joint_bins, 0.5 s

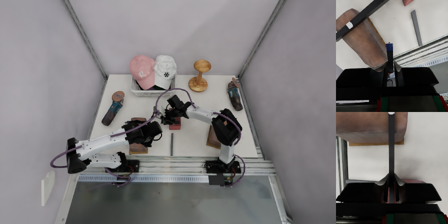R joints 44 107 74 -22 -32 -38, 268 55 78, -3 71 -71, 100 4 0, 14. L joints -65 65 57 -66 -18 -36, 114 140 144, 40 -11 -91, -42 -90 -7, 14. Camera -178 15 964, 51 2 -86, 1 -100 -1

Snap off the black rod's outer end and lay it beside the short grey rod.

128 128 128 128 128 128 0 88 173 142 131 100 43 0
